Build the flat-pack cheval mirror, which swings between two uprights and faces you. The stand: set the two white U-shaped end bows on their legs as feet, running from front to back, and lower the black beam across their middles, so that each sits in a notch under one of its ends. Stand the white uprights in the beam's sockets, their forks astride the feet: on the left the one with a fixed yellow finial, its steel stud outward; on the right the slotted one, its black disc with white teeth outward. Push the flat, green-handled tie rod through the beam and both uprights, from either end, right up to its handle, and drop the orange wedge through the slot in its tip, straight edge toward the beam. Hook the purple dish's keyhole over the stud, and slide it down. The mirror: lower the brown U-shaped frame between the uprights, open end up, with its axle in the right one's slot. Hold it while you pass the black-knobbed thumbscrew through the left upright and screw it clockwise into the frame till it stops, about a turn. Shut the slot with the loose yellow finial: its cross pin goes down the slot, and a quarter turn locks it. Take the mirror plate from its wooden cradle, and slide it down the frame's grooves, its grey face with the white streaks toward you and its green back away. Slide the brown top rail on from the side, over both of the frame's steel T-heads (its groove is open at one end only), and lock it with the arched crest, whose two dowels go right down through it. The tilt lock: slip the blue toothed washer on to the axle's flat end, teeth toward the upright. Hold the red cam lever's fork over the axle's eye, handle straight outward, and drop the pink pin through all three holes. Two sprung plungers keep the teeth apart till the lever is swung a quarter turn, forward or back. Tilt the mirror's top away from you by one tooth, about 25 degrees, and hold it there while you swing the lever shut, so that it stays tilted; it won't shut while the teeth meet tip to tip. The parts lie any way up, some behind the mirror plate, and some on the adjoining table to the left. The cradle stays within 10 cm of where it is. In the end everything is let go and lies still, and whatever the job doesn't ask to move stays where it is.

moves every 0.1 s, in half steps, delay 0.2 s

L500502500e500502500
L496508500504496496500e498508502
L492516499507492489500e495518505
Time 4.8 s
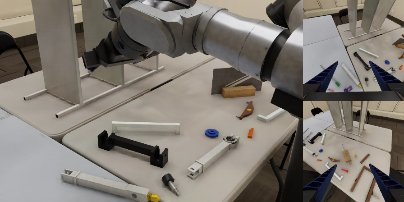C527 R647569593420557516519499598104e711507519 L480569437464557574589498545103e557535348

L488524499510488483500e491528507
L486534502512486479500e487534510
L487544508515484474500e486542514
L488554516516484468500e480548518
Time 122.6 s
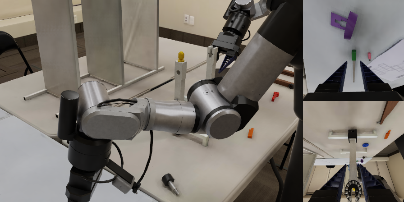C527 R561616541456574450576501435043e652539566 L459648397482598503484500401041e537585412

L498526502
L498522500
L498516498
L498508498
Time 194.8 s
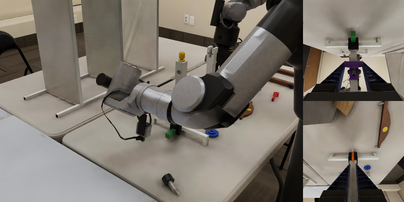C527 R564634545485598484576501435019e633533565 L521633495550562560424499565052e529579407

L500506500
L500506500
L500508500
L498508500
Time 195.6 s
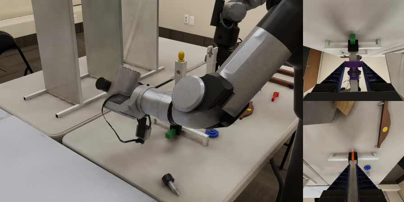C527 R564634545485598484576501435019e633533565 L521635496550562560424499565052e530579408

hold
hold
L500500500500500500515
L500500500500500500515
L500500500500500500512
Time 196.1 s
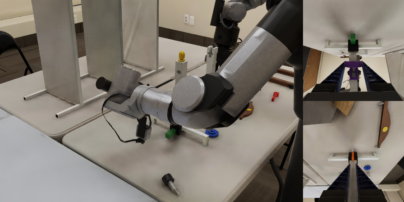C527 R564634545485598484576501435019e633533565 L521635496550562560424499565052e530579408

hold
hold
hold
hold
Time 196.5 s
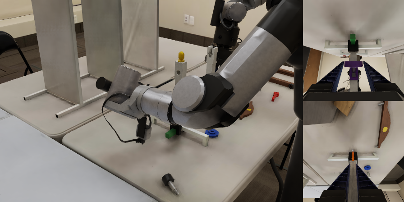C527 R564634545485598484576501435019e633533565 L521635496550562560424499565065e529579408

L488488487
L479476476
L472468471
L474470471
L484482482
L495494495
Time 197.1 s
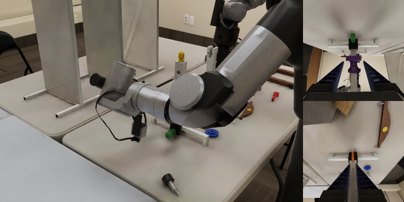C527 R564634545485598484576501435019e633533565 L517630491550562560424499565065e528577406

hold
hold
hold
R515506506498504496500e506504501
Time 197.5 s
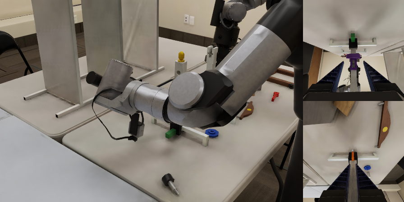C527 R564634545485598484576501435019e634533565 L516629490550562560424499565065e527576404

R556520516494520483500e525516503
R610536529490540465500e545530505
R655542534488552451500e563538503
R689538532487562441500e575538501
R708524524486564435500e580534497
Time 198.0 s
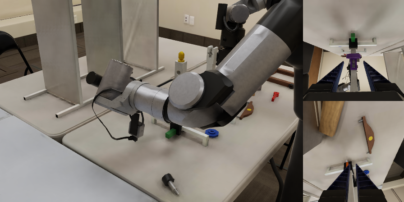C527 R580639548500598480560484422019e640537565 L516628490550562560424499565065e527576404

R709508512488562435500e580526493
R686492502493554442500e571518490
R647484497495540454500e557510489
R586488496497524472500e531506492
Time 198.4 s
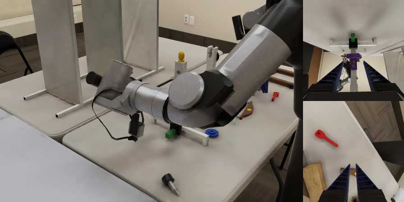C527 R622642552532588465506461408019e655543565 L516628490550562560424499565065e527576404

R532496498499510488500e510504497
R506500499
hold
hold
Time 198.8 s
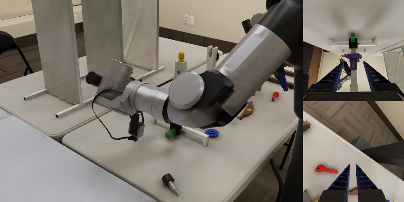C527 R638640552542581458486460409019e662544563 L516628490550562560424499565065e527576404

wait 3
R507508521506512501500e512498499
R531528577522542499500e536494494
R578542646542574497500e561488487
R627534688556588493500e572480481
R650510684557578489500e562476483
